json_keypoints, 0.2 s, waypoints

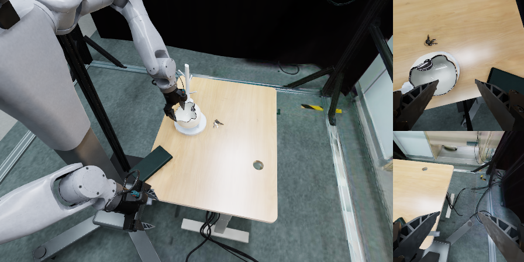R 364 -195 228, 59 9 -80, 15 -99 -1, 78. L 316 287 137, 26 -5 -97, -21 -98 0, 78. Camera 535 -394 953, -11 59 -80, 98 20 0
{"right": {"points": [293.7, -206.4, 324.4, 357.0, -146.7, 228.3, 371.3, -244.0, 227.6]}, "left": {"points": [285.4, 293.0, 252.4, 305.9, 238.6, 136.4, 326.3, 334.8, 136.7]}}

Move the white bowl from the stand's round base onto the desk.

{"left": {"points": [290.8, 294.7, 215.1, 311.4, 253.1, 99.6, 330.0, 316.6, 99.0]}}
